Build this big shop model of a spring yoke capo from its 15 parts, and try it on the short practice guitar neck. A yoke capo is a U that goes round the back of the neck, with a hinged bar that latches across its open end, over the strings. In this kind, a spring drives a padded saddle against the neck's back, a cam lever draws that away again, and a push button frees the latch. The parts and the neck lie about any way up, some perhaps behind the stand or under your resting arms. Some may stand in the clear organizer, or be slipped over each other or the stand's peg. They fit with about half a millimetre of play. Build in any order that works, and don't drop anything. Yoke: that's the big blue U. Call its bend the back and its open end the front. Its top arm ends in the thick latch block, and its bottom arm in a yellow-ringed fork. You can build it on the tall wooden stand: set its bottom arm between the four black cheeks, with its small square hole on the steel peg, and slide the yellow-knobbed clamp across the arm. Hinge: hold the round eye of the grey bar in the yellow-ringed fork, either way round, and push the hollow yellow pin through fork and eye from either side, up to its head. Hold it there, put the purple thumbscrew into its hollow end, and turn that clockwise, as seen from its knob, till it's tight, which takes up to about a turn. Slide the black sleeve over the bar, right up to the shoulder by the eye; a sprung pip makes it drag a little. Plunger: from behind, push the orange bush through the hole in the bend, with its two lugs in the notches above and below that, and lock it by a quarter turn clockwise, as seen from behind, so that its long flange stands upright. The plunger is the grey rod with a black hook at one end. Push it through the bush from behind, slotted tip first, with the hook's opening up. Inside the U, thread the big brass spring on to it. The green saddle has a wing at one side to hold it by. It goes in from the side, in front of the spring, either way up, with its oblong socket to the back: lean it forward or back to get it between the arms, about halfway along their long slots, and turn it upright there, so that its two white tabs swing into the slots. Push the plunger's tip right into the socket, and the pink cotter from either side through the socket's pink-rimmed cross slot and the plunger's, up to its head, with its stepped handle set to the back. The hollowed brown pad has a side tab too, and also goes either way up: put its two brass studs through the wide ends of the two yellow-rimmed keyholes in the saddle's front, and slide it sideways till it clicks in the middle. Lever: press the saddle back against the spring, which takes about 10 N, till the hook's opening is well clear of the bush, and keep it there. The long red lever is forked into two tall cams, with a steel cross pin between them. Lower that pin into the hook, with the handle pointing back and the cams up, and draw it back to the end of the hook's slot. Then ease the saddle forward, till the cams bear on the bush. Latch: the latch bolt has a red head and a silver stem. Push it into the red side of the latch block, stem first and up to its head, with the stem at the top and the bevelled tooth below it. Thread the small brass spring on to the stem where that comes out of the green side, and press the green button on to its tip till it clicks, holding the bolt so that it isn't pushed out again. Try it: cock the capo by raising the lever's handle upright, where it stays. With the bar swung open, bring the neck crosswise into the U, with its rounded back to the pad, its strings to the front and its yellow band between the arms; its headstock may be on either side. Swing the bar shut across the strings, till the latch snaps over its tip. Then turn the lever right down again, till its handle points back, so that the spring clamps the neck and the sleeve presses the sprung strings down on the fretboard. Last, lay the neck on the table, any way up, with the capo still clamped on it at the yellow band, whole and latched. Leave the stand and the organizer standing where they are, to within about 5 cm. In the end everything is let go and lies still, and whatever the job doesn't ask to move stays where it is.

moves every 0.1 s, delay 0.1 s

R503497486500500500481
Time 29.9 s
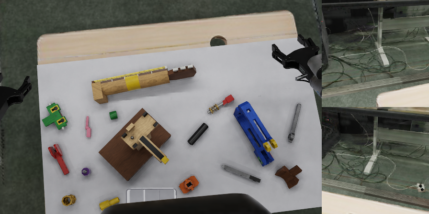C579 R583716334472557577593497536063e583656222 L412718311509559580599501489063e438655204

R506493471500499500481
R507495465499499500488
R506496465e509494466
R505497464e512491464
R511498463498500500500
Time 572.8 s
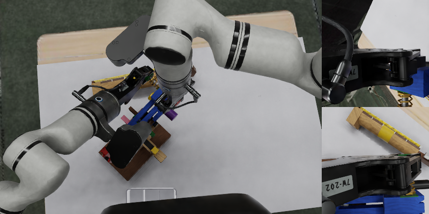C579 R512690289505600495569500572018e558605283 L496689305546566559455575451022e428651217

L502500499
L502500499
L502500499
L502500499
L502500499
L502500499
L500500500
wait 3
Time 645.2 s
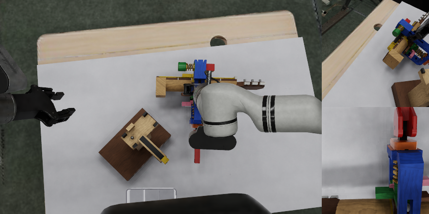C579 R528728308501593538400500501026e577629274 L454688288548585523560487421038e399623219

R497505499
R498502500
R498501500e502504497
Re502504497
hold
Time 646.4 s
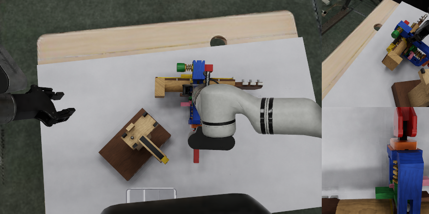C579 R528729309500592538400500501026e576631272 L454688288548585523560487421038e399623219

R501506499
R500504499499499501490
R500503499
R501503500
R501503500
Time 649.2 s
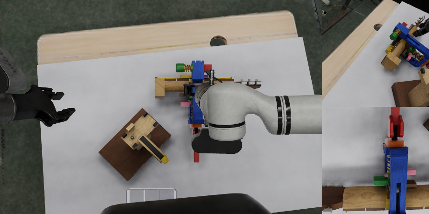C579 R528716306499593538400499499038e581628274 L454688288548585523560487421038e399623219

R501485500
R500496501
hold
hold
hold
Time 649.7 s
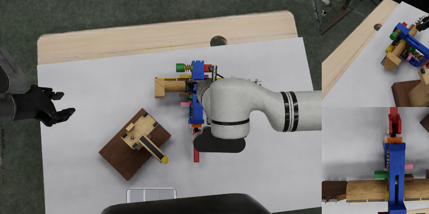C579 R528711306499593538400499499038e581626275 L454688288548585523560487421038e399623219

hold
hold
hold
hold
hold
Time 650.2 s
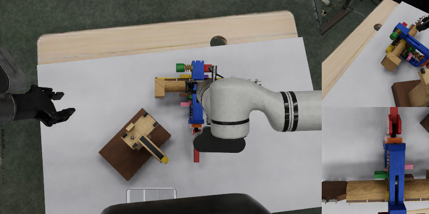C579 R528711306499593538400499499038e581626275 L454688288548585523560487421038e399623219

hold
hold
hold
hold
hold
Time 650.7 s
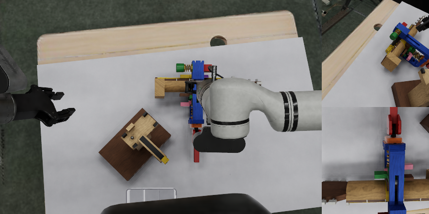C579 R528711306499593538400499499038e581626275 L454688288548585523560487421038e399623219

done
